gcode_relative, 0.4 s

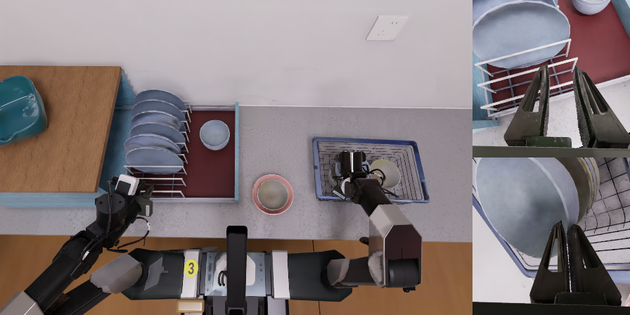R 289 -369 155, 38 -30 -88, -71 51 -48, 2. L 222 253 271, 80 -24 -55, -29 -96 0, 19. Camera 5 -1 1025, 38 0 -92, 1 -100 1

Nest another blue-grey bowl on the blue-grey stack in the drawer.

T1 G91 G1 X-1.3 Y-0.5 Z7.6 A0.1 B0.4 C0.1 S0.0
T2 G91 G1 X0.0 Y0.0 Z0.0 A0.0 B0.0 C0.0 S20.3
